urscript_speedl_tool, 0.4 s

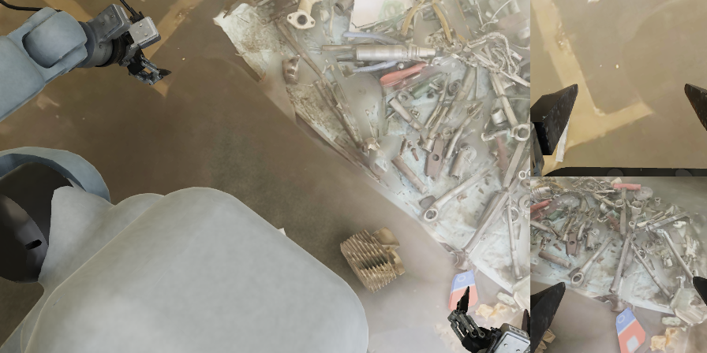R 394 1142 -22, 32 57 76, 93 -1 -38, 101. L -208 1237 448, 40 88 25, 48 3 -88, 86. Camera 1373, 0 99 16, 100 0 0

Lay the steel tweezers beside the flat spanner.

speedl(in_tool([0.000, 0.000, 0.000, 0.00, 0.00, 0.00]), a=5) # right
rq_move(0) # right
speedl(in_tool([-0.070, -0.120, 0.031, -0.08, -0.28, 0.10]), a=5) # left
rq_move(53) # left
